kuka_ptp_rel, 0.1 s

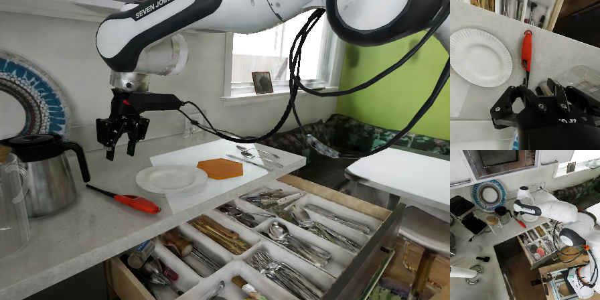R joints 36 40 -11 -73 14 122 -5, 681 393 141, 10 17 -98, -45 89 10, 59. Camera -12 527 379, 80 -52 -31, -53 -85 4

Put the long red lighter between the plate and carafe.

PTP_REL {A1 -0.02, A2 0.01, A3 0.05, A4 -0.13, A5 -0.02, A6 0.19, A7 -0.03}
GRIP(58.0)
